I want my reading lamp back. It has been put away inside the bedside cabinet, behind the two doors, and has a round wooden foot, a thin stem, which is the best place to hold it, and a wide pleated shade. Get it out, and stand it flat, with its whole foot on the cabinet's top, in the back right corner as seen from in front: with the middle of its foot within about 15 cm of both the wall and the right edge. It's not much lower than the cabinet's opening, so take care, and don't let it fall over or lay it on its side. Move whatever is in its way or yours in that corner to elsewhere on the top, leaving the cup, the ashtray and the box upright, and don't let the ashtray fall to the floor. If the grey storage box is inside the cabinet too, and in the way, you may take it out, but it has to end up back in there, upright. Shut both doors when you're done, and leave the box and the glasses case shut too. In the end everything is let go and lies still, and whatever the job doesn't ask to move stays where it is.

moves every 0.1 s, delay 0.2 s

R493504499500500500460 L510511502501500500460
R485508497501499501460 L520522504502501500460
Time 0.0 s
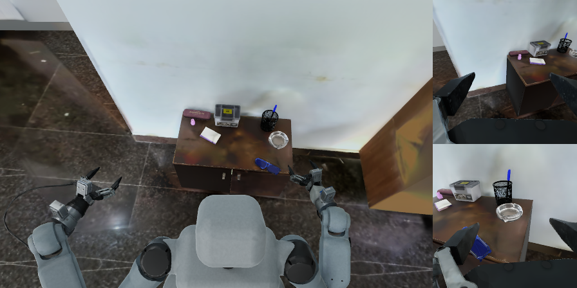C561 R591770383475527593597500526102e601779227 L397733356540527588591497459102e402747213

R480511496501498501460e503487487 L528528504501502499460e513493487
R488508497500499500463e511483489 L518517502501501499463e507484488
R487508497499499500475 L518520501499501499475
R484508497500499501486 L522524503500501499486
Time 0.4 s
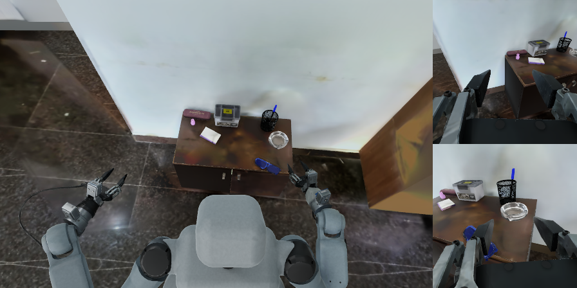C561 R586772382474525593596501526056e600777224 L404740357541525588591498459056e405748210

R480510496e501491492 L529527504
R487507497e506489493 L519516503
R486508497500498500500 L519515503501502499500
R484508497501498501500 L522521505
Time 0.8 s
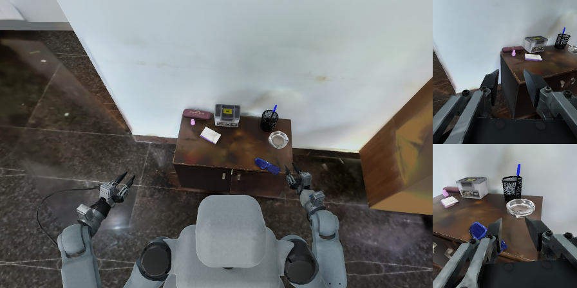C561 R581776381474525593596501527037e601774222 L412749359542524588591497458037e408747208

R481511496 L529526505
R488507497 L520515503
R487506497 L520514503501501499500
R485508497501499500500e499496496 L523519505
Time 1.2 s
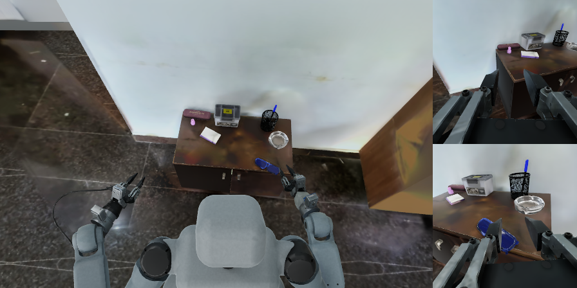C561 R575779380471524593596502529037e601773220 L420757360543523587590497457037e410749207

R480511495e498496495 L531524505500502499500
R488508497 L520514503
R488507497 L520514504
R485508496501499501500 L524519506
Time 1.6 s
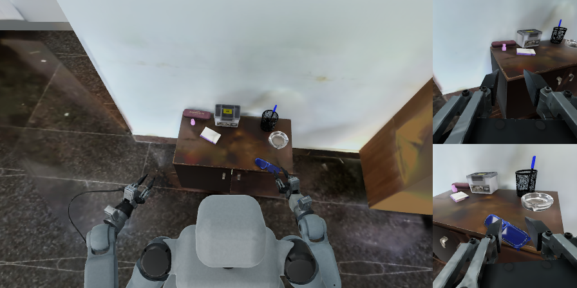C561 R569782379471524593595502530037e600772219 L428764362544523587590498456037e411750207

R480510495 L532522505500501498500
R488508497 L520513503
R489508497 L520513504
R487510497 L525518506
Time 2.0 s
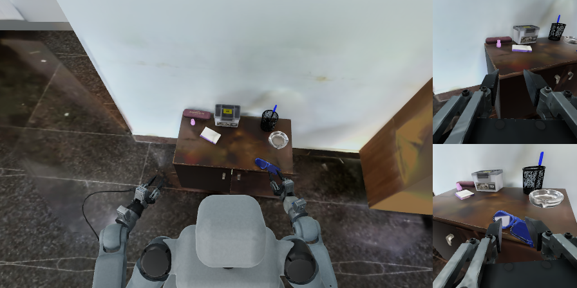C561 R564785377469523592595502531037e598772218 L437772364544522587590497456037e411752208

R482513496 L533521506500502499500
R489508498 L521512503
R489508498499500501500 L520512503
R487510499 L523519505499500500500
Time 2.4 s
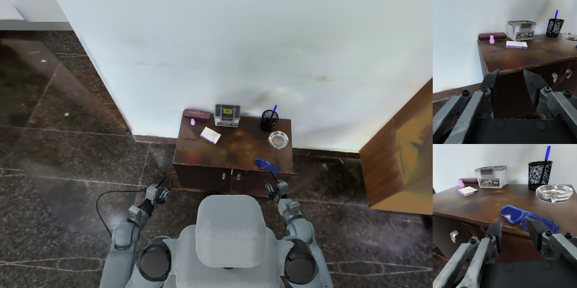C561 R558789376469523592595502531037e597773217 L446779366545522587589497455037e410755210

R483512498499500501500 L531522505
R489507498 L520513503
R490508499 L521512503499501499500
R488512500499500500500 L525516506
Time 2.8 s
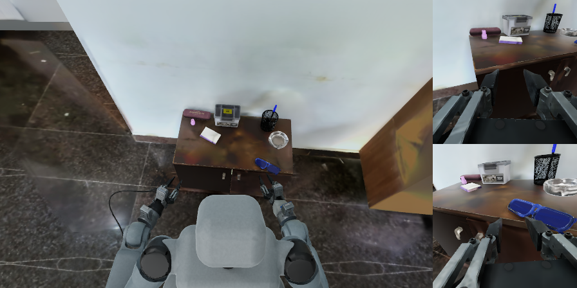C561 R553793376469524592595503531037e595774217 L455785368545523586589496455037e409759213

R484516499498501500500 L533518506
R490509499 L521512503
R489509499 L521512503498501499500
R488512500499500500500 L525517505
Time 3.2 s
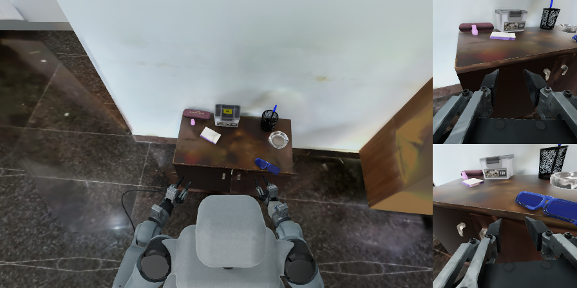C561 R549797375470525592595503530037e593776218 L465791370545524586589496454037e409765217

R485516500498500500500 L532519505499500500500
R491510500 L520514503
R490509500499501500500 L521512503498500500500
R488512500 L525517506
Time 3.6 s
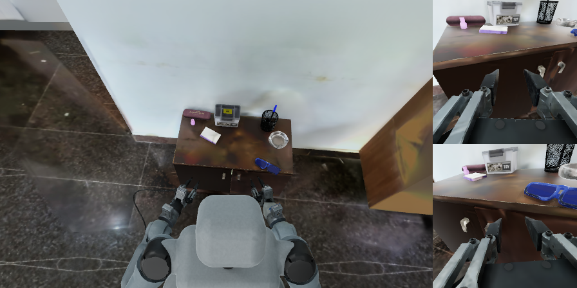C561 R544802375470527592595503530037e591778218 L474797371545525585589496454037e411771221

R483515500498501501500 L533518506499501500500
R490510500 L520513504
R490509501 L521512504498500500500
R488512503499501499500e500507508 L526516506
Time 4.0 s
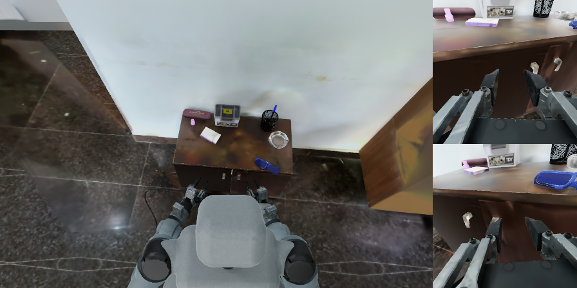C561 R540806375471528592596504529037e588780219 L484803373545527585589496454037e415779226

R485514503e500508509 L531517506
R489509501 L520513504499500500500
R492508501 L516511504
R493507503 L516509506499500501500
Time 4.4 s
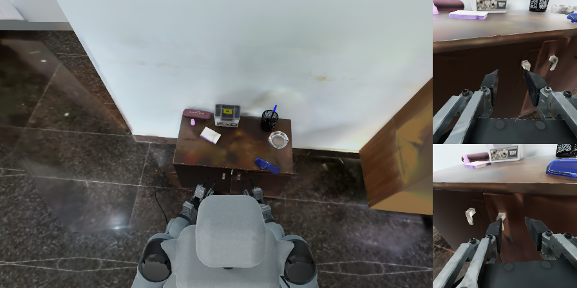C561 R535810376472529591596504528037e587782222 L493808375545528585589496454037e420785230

R493506503499501500500 L515510505
R494505502e504504507 L512507504
R494504501e507502507 L509507503
R495504501 L508506503499499500500
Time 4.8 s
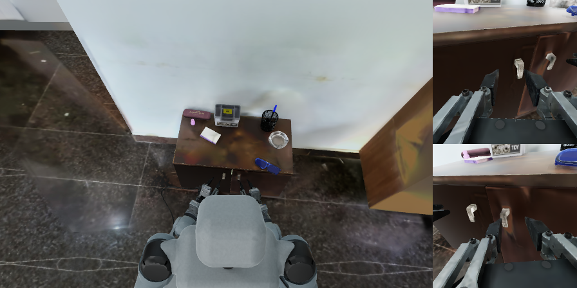C561 R533813376473530591596504527037e586784223 L499811377545530584589496454037e424789233

R497503501 L506505502
R498502501 L506503502e496503508
R497502501 L504504502e493502509
R497502501 L505504501
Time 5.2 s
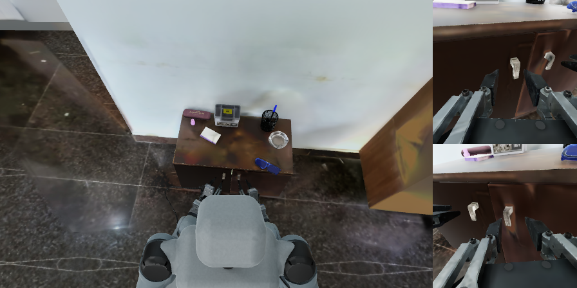C561 R531814377473531591596504527037e588785225 L502813378544530585589496455037e427791234

R498501501e506501505 L505504501
R498501501e507501505 L504503501
L502502501
hold
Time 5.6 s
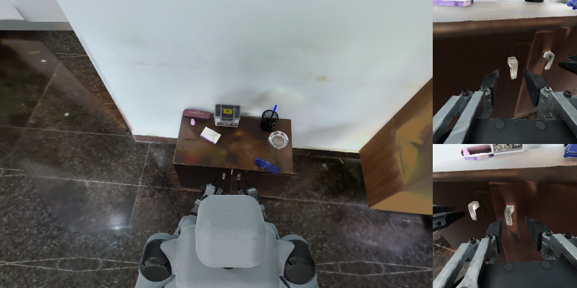C561 R530815377473531591596504527037e588785225 L504814379544530584589496455037e425791236

hold
hold
R498504506 L503504506
R496508512 L507508511
R495510515 L509511513
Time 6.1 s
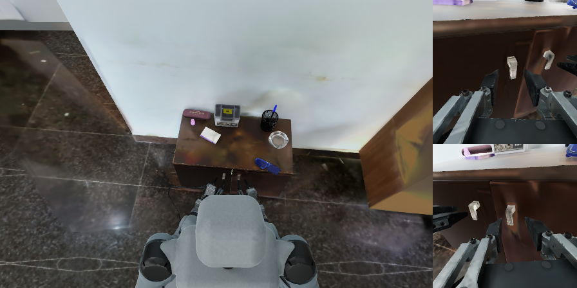C561 R530816377473530591596504527037e589786227 L504815379544530584589496455037e426792237

R494510515 L509511513
R495507512500500500469 L506508510500500500469e497506516
R496504509500500500469e505506513 L504505507500501500469e493504514
R497502504499500500474e507502509 L503503503500501500474
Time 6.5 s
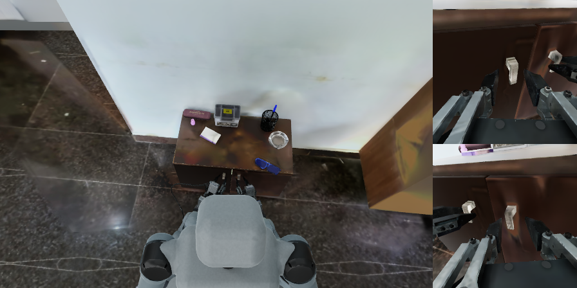C561 R528819383473530592596503527032e587790231 L507818384544530585589496455032e429795241

R500500500500500500486 L500500500500500500486
R500500500500500500485 L500500500500500500486
R500500500500500500485 L500500500500500500486
hold
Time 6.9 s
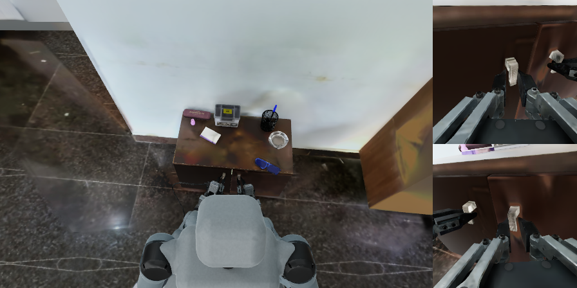C561 R527819384473530591596504527016e588790234 L508819385544530584589496455016e427796244

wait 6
R501501487500497500490 L498501489500503500490
R503501474500494500490 L496501477500506500490
R504501464500492500490 L492501468500509500490
R505501463500491500490 L490501464499510500490
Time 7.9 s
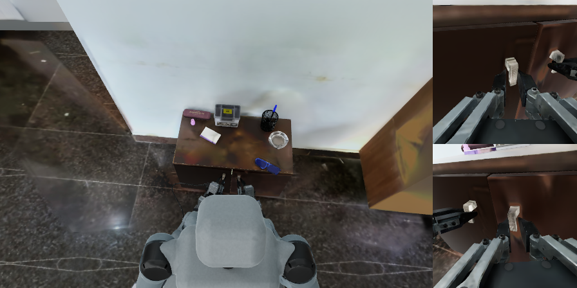C561 R527819381470530591595504530015e591788232 L508819382547530583588496452016e424794242

R504501472499493500490 L492501472499507500490
R507501472499493499490 L489501473499507500490
R510502467500491500490 L485501469499509500490
R511502465500490500490 L483502467500510501490
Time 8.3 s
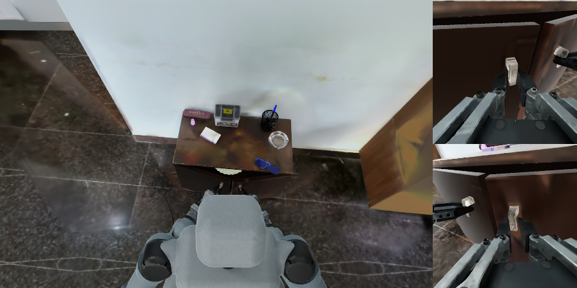C561 R528819368460530587591505541014e602776225 L504819370556530577582496442015e412785237

R514502466499491499490 L480502469500510501490
R516501466499491499490 L478502469499510501490
R517501466500490499490 L477502470499510501490e475465492
R519501468500490499490 L475502473500509501490e478465494
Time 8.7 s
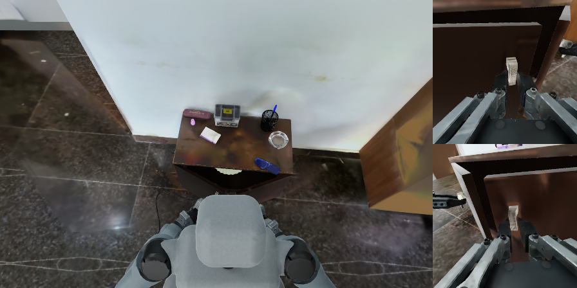C561 R532819354448530580585505553014e613762221 L498819358567529568572496431014e399772234

R521501469500490499490e518461498 L473502474500509500490
R522501470500491500490e515464499 L472502475499509500490
R524501471500491500490 L470502477499509501490
R526501473500491499490 L468502479500510501490
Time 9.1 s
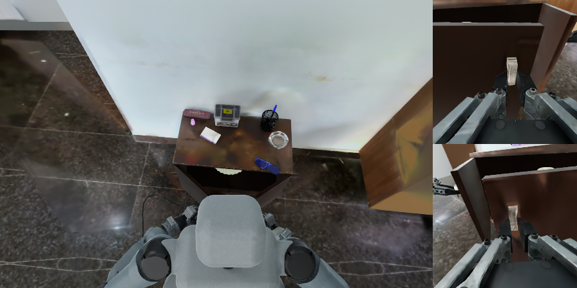C561 R539819341438530572577505564013e622746221 L488819347576529558562496422013e389757233

R527501474500491499490 L468502480500509501490
R529501476500491499490 L467502483500508501490e490477503
R530502477500491498490e503480499 L465502485500508502490e492480503
R531502478500492498490e498486495 L465502486500509502490
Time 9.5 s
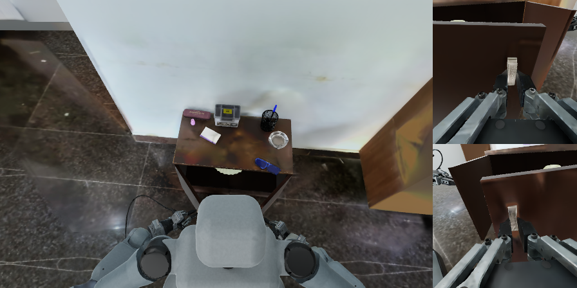C561 R549819330429530564568505574012e628733223 L476818338583529547550496414012e382745235

R533501481499493498490 L464502489499508502490
R534502483499492497490 L462502491500508503490
R534502484500491497490e497496496 L462502493500508503490
R536502487500492496490e494503492 L462502496500508504490e497498504
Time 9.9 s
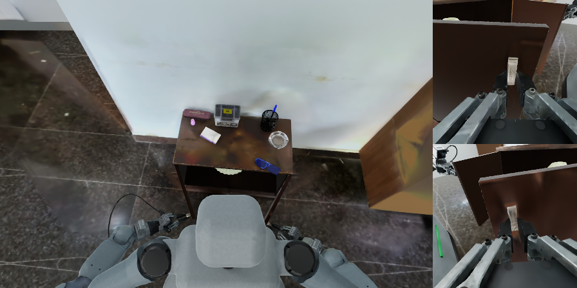C561 R561819322422532554558504581012e629726223 L463818332588531536539497408012e378738238

R538502489500493496490 L461502498500507504490e499502504
R538502490499492496490 L461502499500507504490
R539502493499492496490e500509501 L461502502500507504490
R539502495499493496490e496516497 L461503504500507504490e494502514
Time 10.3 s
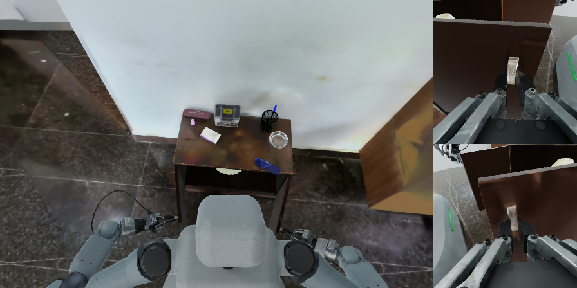C561 R574819317417535544548502588011e629726223 L449818330590535525527499404012e376736241

R537502498500494496490 L463503505500506504490e495504513
R525502499500496497490 L475502505501503503490
R521502501500497497490e501508503 L479502506500502503490
R521502502500498497490e500510503 L480502506500503503490
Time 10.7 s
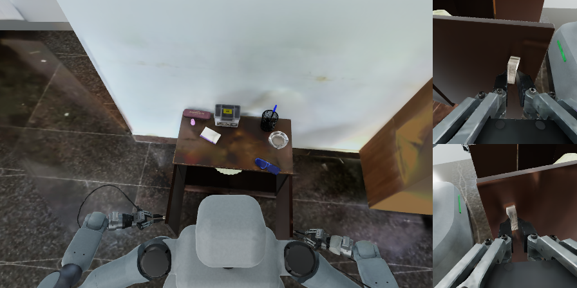C561 R587819314415539535538501592012e630728225 L436819331591539516517500401012e374736247

R521502503500498497490 L480502507500503503490
R518502503499498498490 L483502507500501502490
R515502503 L486502506500500502490
R513502503500499498490 L488502506500500502490
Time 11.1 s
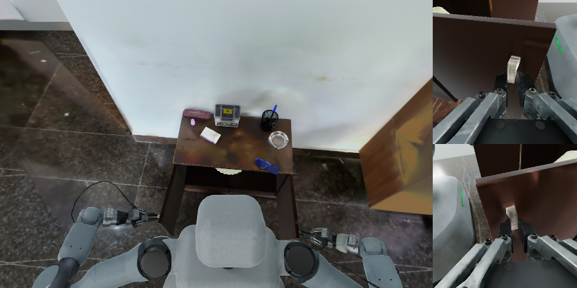C561 R593819314414541530533500594012e631730227 L429819332590541511512501401012e372734251

R512502503 L489502505
R511502503 L490501505500500502490
R510502503500500499490 L491501505
R509502502 L492501504
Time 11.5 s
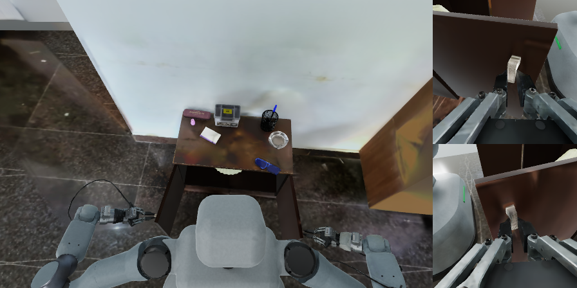C561 R597819314414542528531500595012e633730230 L426819333590543510510501401012e371734254

R509502502500500498490 L492501504500500501490
R507502502 L494501504
R506502502500500499525 L496501503500500501525
R504502502500500499525 L497501502500499501525
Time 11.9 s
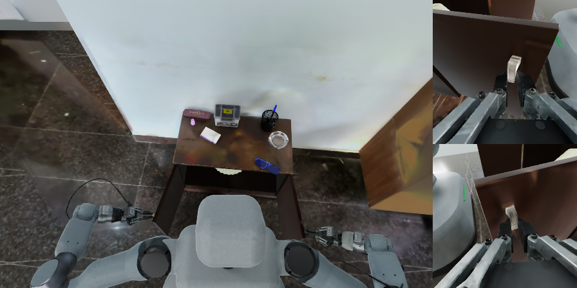C561 R599819315414543528530500595012e634730231 L424819333590544509509502400012e371733255

R502501501500500499521 L498501501500500500521
R500500500500500500507 L500500500500500500506
hold
hold
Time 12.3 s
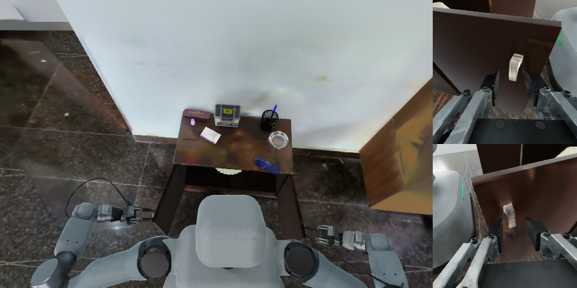C561 R600820315414544528531500595035e634730231 L423819334589544509509502400035e371733256

hold
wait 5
R510491496500499499500
R520482491500499498500
R524486509501500494506
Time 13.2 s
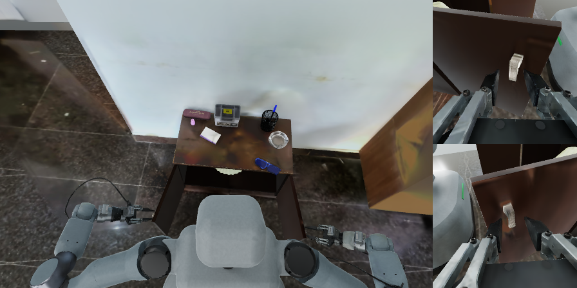C561 R601819315414543527530500595036e634730231 L423819334589545509509502400036e371733256

R520495526501499492506
R516497535502497492505e515494526
R509496536502495493500
R504496535501493494500
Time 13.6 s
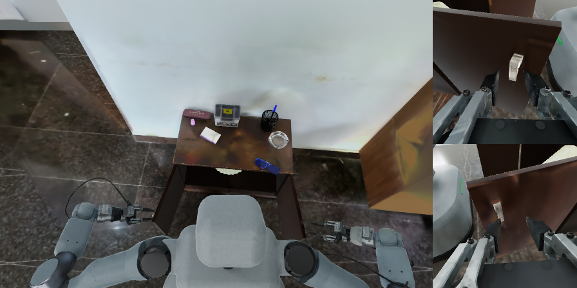C561 R608815320417550526528497596041e636727234 L423819334589545509509502400036e371733256

R501494537502493494500
R501495525502496496500
R499495524501496496500
R498494530501494494500
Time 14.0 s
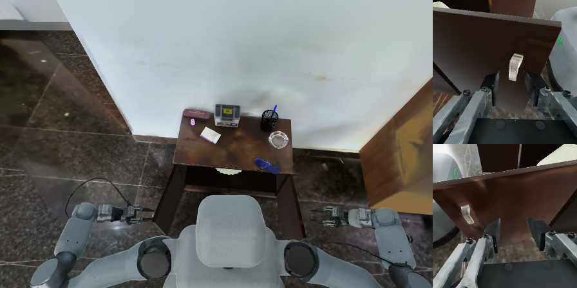C561 R610813333419556520519493598042e642725246 L423819334589545509509502400036e371733256

R496490538502491493500
R498493525501495496500
R498493524501495495500
R497492529501494494500
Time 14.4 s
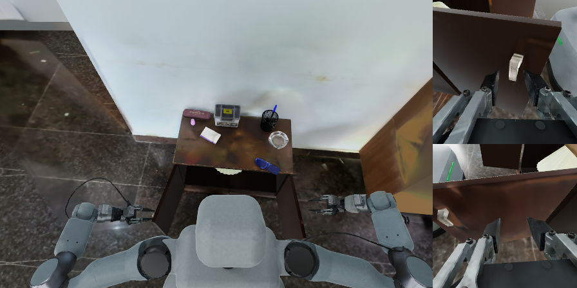C561 R608811344422561514510490599042e645723257 L423819334589545509509502400036e371733256

R494487538502492493500
R497492525501495495500
R497492524501496495500
R497491528501495493500
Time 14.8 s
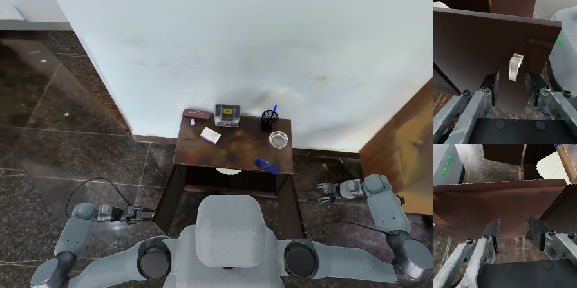C561 R606808355426567507500489599042e646720269 L423819334589545509509502400036e371733256

R493485536502492492500
R496490525501495495500
R496491524501495495500
R496490527501494493500
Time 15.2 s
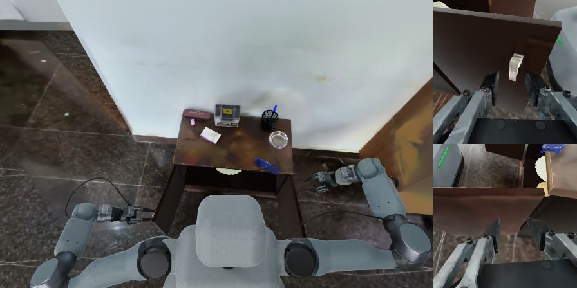C561 R604804366431573502491489599042e646716281 L423819334589545509509502400036e371733256

R492485535501492491500
R496489524501496494500
R495490523502496494500
R495490527501495492500
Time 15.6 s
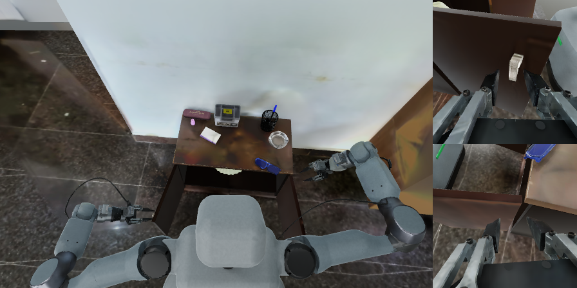C561 R602800377438579497481489598042e644712293 L423819334589545509509502400036e371733256

R488484535502492491500
R494489524502495494500
R494491522502496494500e487480525
R493491527501495492500e481475532
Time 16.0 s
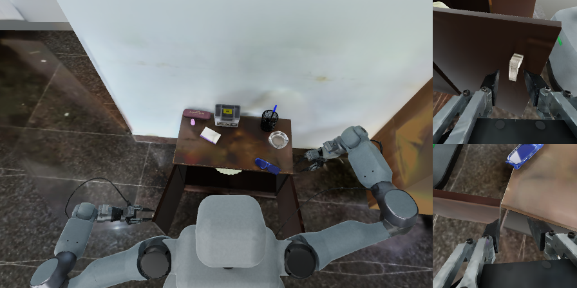C561 R598795387447585494472490596042e640707305 L423819334589545509509502400036e371733256

R487486534502492490500
R494492522502496494500
R494492521501496494500
R492490527501494491500e474481530
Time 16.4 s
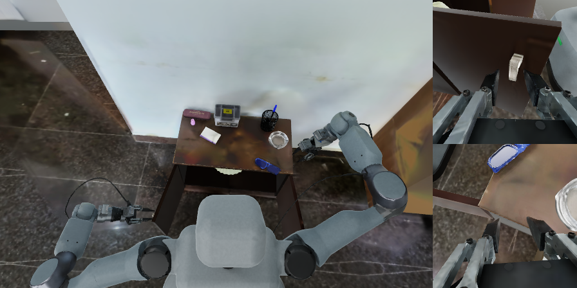C561 R594792397457590491464491593042e633699317 L423819334589545509509502400036e371733256

R485488532502493490500e468477534
R493491523502496493500
R496495517501497495500
R495497515501497495500
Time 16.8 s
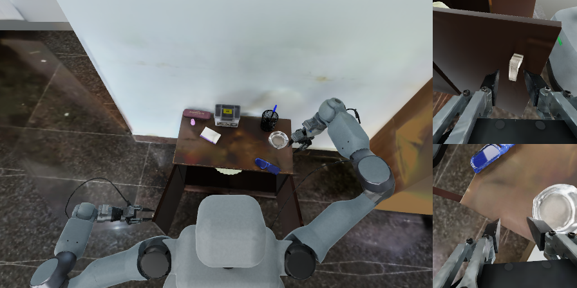C561 R590788407467594490456494589042e624693328 L423819334589545509509502400036e371733256

R493497515501496495500e479489516
R495497512501497496500e481488513
R498497510501498497500
R499498508500499498500
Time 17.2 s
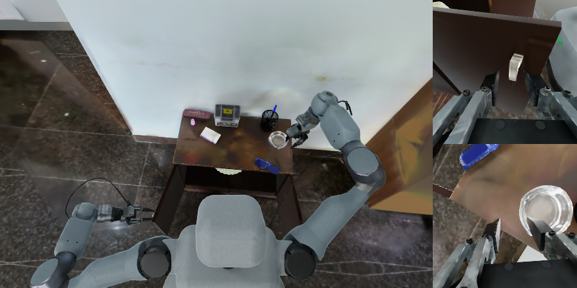C561 R587787413474596489451496587042e617690334 L423819334589545509509502400036e371733256

R498499508500499498500
R497499507501498498500
R497498507501498498500e486491507
R497498507e485491507
